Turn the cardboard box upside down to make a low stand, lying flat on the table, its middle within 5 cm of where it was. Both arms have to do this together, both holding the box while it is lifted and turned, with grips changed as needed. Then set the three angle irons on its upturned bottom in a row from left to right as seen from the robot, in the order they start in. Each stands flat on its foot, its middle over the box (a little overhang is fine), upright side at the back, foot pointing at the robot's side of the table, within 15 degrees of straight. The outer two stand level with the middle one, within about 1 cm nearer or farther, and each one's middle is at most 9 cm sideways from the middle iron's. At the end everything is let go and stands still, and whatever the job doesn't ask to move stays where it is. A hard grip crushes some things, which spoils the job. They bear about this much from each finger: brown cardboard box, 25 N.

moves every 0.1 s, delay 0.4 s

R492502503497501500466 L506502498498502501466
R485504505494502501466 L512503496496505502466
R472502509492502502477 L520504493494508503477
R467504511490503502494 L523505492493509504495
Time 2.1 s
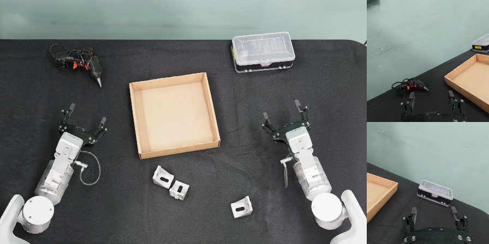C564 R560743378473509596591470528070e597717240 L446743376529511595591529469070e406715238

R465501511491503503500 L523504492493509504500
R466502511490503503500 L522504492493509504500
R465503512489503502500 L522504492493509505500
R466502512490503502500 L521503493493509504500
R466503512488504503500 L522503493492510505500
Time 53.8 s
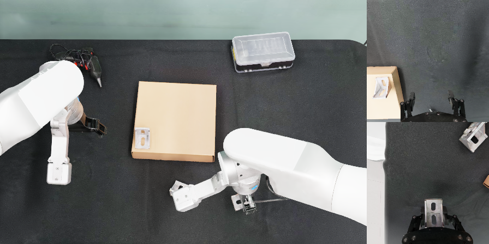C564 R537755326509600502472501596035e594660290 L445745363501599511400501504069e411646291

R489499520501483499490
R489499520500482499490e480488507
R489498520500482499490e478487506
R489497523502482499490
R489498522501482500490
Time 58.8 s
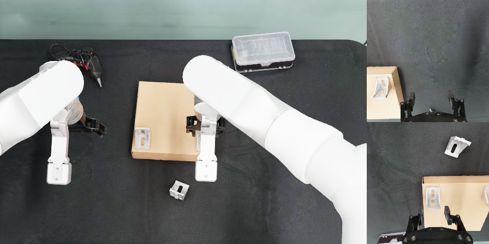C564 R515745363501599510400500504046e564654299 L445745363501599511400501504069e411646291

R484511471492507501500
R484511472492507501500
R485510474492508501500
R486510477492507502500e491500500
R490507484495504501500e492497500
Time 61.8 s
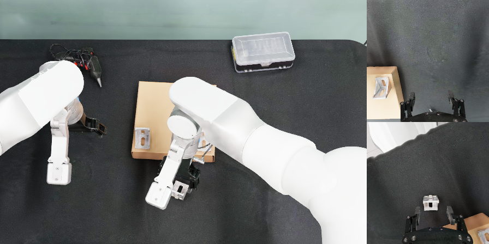C564 R499758336490597477408499539056e557661299 L445745363501599511400501504069e411646291

R500510499
R500508499
R500505500
R500506500500499500487
R500507500501499500487
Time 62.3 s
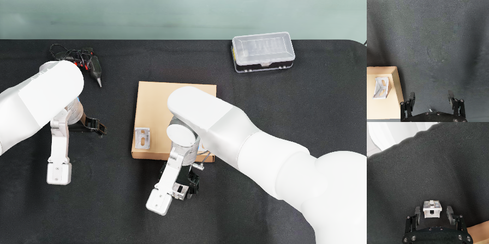C564 R499764334491597477408500539056e555665299 L445745363501599511400501504069e411646291

R500507499501500499491
R501503499500500499460
R501501499500500500460
R501501500500500500467
R501501500500500500466
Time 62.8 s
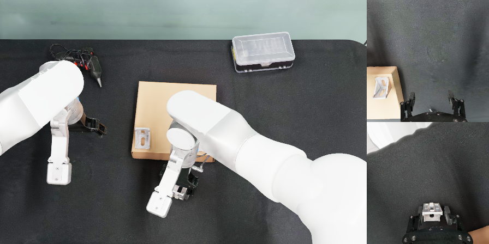C564 R499767334490597478408500538044e555667298 L445745363501599511400501504069e411646291

R501501500500500500466
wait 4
R500493500
R500485500
R500469502
R499458502
R498465506501506500490
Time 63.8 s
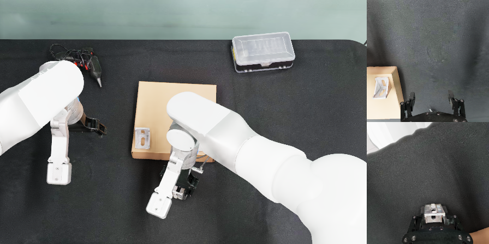C564 R499768334490597478408500538035e555666298 L445745363501599511400501504069e411646291

R497477507501512500490
R497489507500516501490
R498495508500518501490
R498498508500518501490
R497498507500518501490
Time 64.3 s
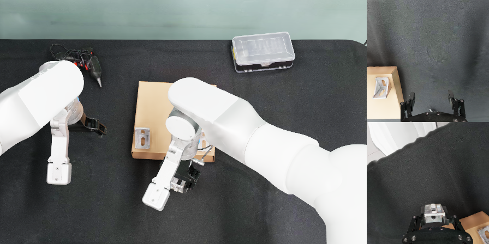C564 R499754335490597478410501544035e559658299 L445745363501599511400501504069e411646291

R497498507500519501490e504495500
R497498507500519501490e504495500
R500498509501518499490
R498498508500518500490
R496497507500518501490
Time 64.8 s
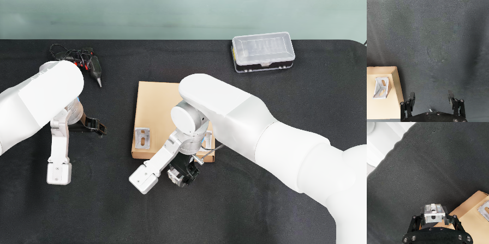C564 R499753339483597483431500572035e563657299 L445745363501599511400501504069e411646291

R497498507500519501490
R497498507500519501490
R497498507500518501490
R497498507500518501490
R497498507500518501490
